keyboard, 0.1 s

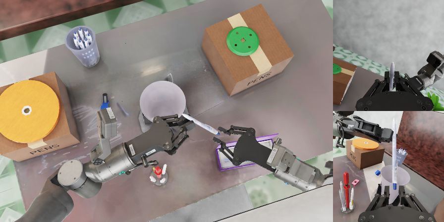R 121 801 178, -86 14 48, 45 -23 86, 18. L 47 724 189, 88 -20 43, 32 -41 -85, 9. Camera 1045, 0 96 28, 100 0 0

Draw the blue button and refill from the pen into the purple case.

R> x1 L> x9
